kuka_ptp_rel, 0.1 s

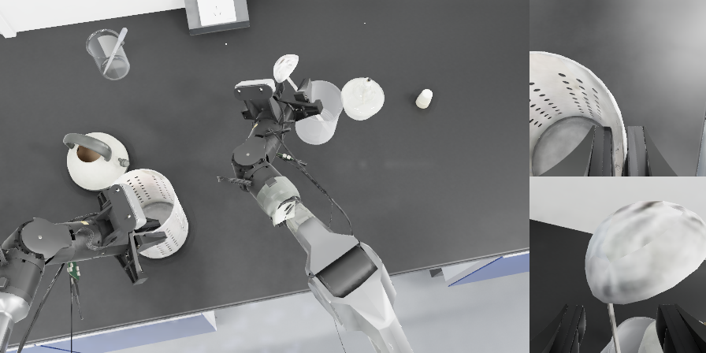R joints 24 141 -115 -85 54 75, 618 -209 153, 82 -52 -26, -35 -80 50, 43. L joints -13 102 -76 -47 56 84, 371 82 167, 19 -66 -73, -96 -28 0, 5. Camera 98 -55 990, 38 -7 -92, -19 -98 0

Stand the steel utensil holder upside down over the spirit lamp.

R: PTP_REL {A1 -0.36, A2 -2.62, A3 2.59, A4 3.24, A5 -3.40, A6 -2.60}
R: GRIP(44.2)
L: PTP_REL {A1 0.15, A2 -0.08, A3 -0.24, A4 -0.26, A5 0.26, A6 -0.34}
L: GRIP(0.0)
